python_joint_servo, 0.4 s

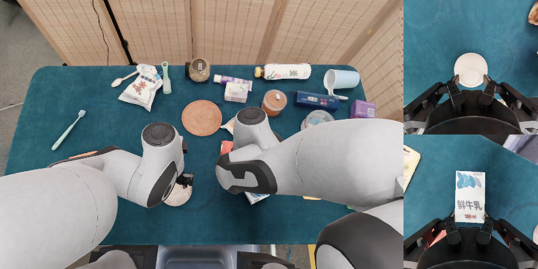R joints 6 13 9 -150 -11 148 129, 348 -155 26, -22 -13 -97, -52 85 1, 60. L joints 1 -4 -29 -163 -13 151 -61, 285 90 74, -16 0 -99, -2 -100 1, 64. Camera 161 -11 861, 36 2 -93, 7 -100 0
right.servo_j([0.111, 0.228, 0.165, -2.623, -0.195, 2.587, 2.258])
right.gripper.move(0.060)
left.servo_j([0.010, -0.063, -0.513, -2.837, -0.223, 2.631, -1.072])
left.gripper.move(0.064)

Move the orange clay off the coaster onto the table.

right.servo_j([0.124, 0.227, 0.155, -2.637, -0.208, 2.604, 2.275])
right.gripper.move(0.021)
